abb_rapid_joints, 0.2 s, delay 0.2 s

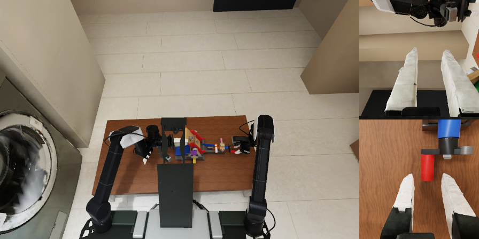R joints -16 122 -80 27 35 -105, 367 -351 338, 1 50 -87, 100 -3 -1, 30. L joints -32 123 -52 -76 -60 119, 322 -37 521, -7 -100 4, 7 -4 -100, 29. Camera -175 -26 1455, 57 1 -82, 0 -100 -2
T_ROB_R: MoveAbsJ [-16.4,122.0,-80.1,27.1,34.7,-105.3], vmax, fine, tool0;
T_ROB_R: g_MoveTo 29.9;
T_ROB_L: MoveAbsJ [-31.9,122.6,-51.6,-76.2,-60.1,119.5], vmax, fine, tool0;
T_ROB_L: g_MoveTo 28.7;

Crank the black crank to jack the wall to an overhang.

T_ROB_R: MoveAbsJ [-20.6,113.8,-78.6,36.1,36.2,-109.8], vmax, fine, tool0;
T_ROB_R: g_MoveTo 30.3;
T_ROB_L: g_MoveTo 29.3;
